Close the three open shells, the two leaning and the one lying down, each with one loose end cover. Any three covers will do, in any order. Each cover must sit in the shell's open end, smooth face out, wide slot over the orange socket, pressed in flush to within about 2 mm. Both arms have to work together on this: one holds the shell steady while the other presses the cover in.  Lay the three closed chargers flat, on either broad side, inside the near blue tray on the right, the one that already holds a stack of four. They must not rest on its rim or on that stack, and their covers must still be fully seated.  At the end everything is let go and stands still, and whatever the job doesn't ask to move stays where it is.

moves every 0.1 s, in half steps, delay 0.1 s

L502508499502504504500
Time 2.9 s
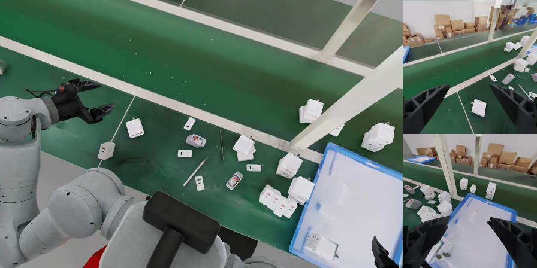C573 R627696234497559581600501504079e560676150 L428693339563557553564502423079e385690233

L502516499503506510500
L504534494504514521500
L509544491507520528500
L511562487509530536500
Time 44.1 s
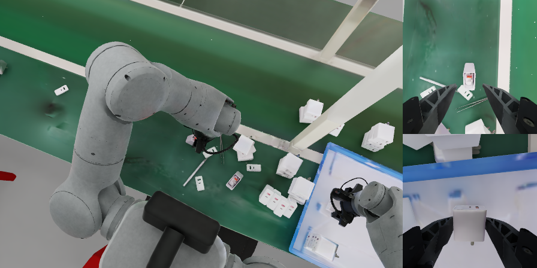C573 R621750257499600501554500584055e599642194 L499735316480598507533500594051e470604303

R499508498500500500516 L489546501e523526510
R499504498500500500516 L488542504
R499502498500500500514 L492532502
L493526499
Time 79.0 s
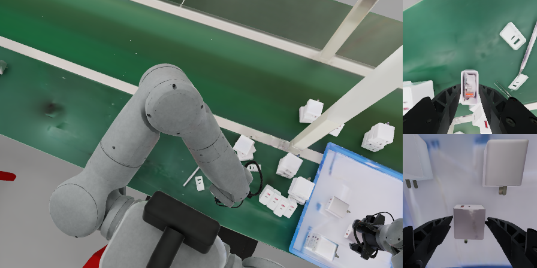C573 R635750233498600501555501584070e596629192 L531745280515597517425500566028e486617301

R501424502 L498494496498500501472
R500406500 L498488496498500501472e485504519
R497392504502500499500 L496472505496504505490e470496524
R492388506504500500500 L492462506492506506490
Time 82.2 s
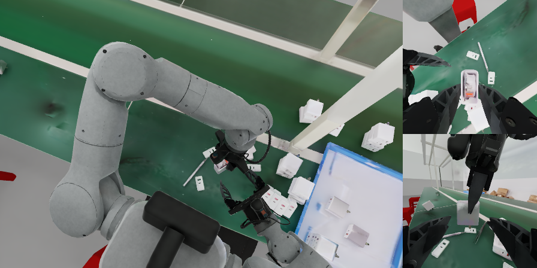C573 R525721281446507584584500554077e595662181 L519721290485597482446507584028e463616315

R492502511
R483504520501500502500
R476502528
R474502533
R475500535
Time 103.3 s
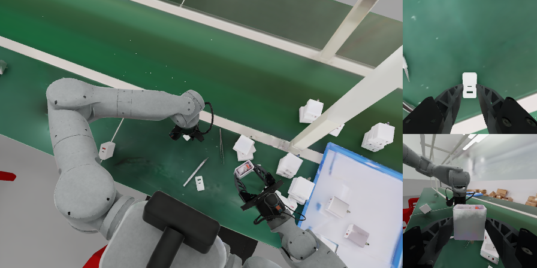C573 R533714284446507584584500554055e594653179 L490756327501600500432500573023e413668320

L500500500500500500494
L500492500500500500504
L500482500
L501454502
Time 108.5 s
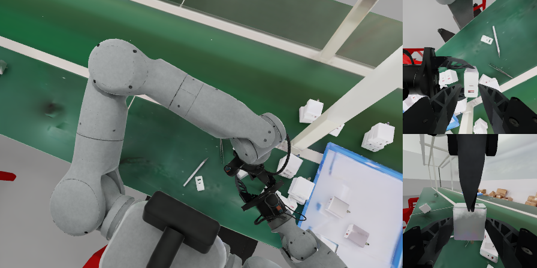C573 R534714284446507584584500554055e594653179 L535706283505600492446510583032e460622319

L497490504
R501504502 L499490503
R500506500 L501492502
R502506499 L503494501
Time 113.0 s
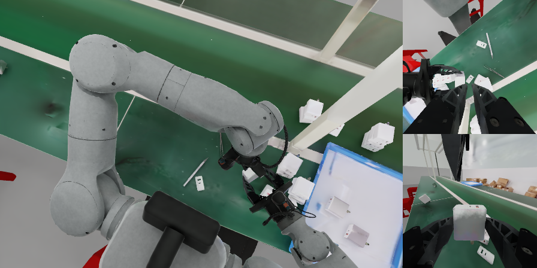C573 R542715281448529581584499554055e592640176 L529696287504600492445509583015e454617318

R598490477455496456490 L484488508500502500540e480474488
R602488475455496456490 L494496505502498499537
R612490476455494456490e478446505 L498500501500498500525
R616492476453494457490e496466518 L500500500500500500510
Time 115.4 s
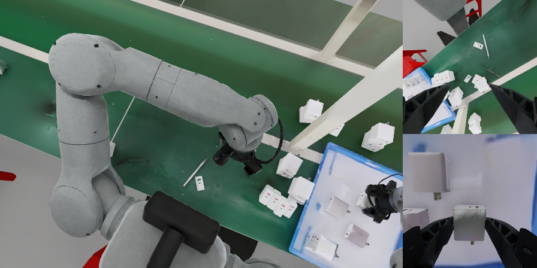C573 R648750259497600501555500584055e600639217 L527693288505600493446508584078e450610315

R503506501
R501502502
R500502500500500500516
R500502500500500500516
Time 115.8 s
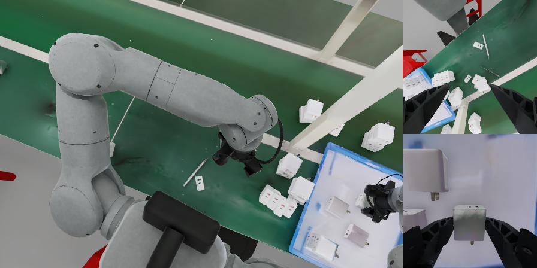C573 R648751259497600501555500584056e600640218 L527693288505600493446509584078e450610315

R500502500500500500514
hold
hold
hold
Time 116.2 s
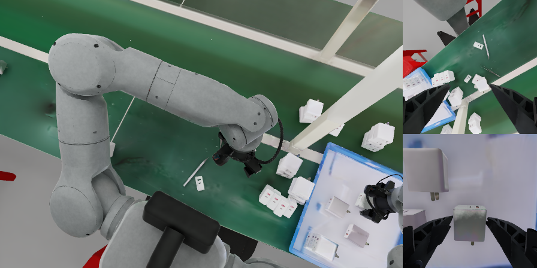C573 R648751259497600501555501584070e600640218 L527693288505600493446509584078e450610315

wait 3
R500492500
R500484500
R497466499
R498452496
R500436500
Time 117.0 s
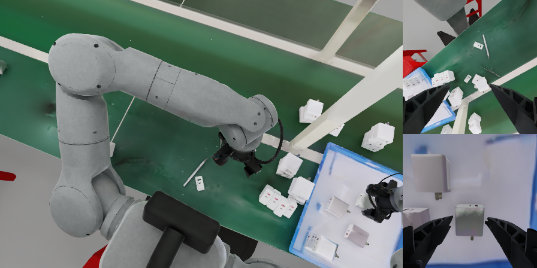C573 R648747259497600501554501584070e600638216 L527693288505600493446509584078e450610315

R501426502
R501430502
R501438502
R500458500
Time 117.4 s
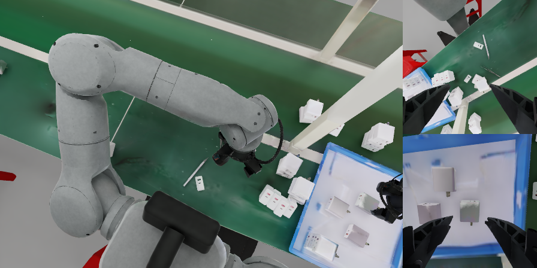C573 R648734259497600501554501584070e599632211 L527693288505600493446509584078e450610315

R500472500
R499488498
hold
hold
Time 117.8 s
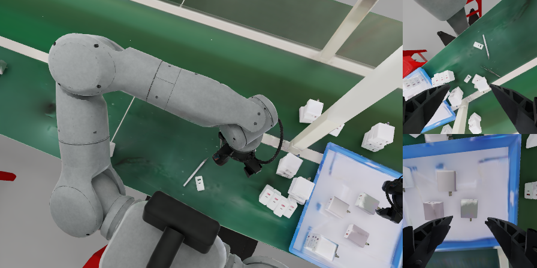C573 R649729260497600502554500584070e599630210 L527693288505600493446509584078e450610315

hold
hold
hold
hold
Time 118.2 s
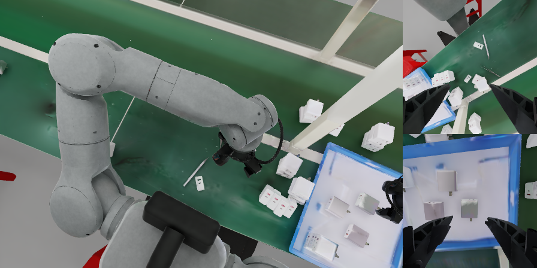C573 R648729260497600502555500584070e599630210 L527693288505600493446509584078e450610315

hold
hold
hold
hold
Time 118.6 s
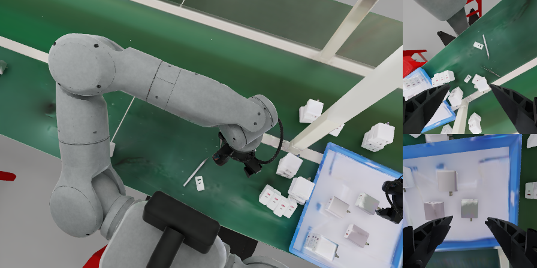C573 R648729260497600502555500584070e599630209 L527693288505600493446509584078e450610315

hold
hold
hold
hold
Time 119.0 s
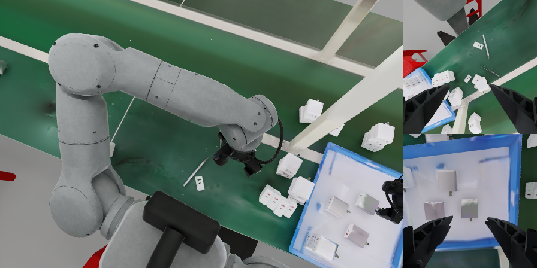C573 R648729259497600502555500584070e599630209 L527693288505600493446509584078e450610315

done
